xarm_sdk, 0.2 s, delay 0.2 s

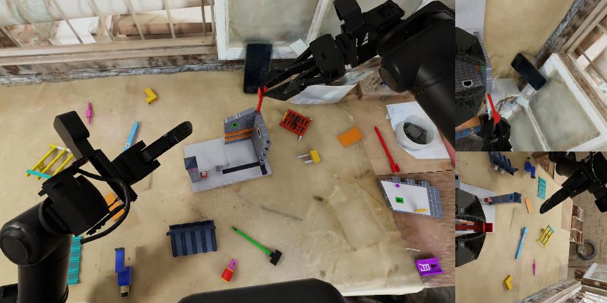R 520 -99 241, -15 86 -48, 98 18 1, 13. L 436 89 234, 70 -59 -41, -7 -62 78, 30. Camera 164 16 718, 40 -3 -91, -7 -100 0
right.set_servo_cartesian([519.5, -98.9, 240.8, 178.3, -61.2, 101.7])
right.set_gripper_position(117)
left.set_servo_cartesian([436.1, 88.8, 233.6, 117.4, -28.4, 36.1])
left.set_gripper_position(270)

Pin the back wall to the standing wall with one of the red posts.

right.set_servo_cartesian([519.9, -98.4, 210.3, 179.7, -60.5, 100.4])
right.set_gripper_position(0)
left.set_servo_cartesian([436.2, 88.7, 233.6, 117.5, -28.5, 36.0])
left.set_gripper_position(273)
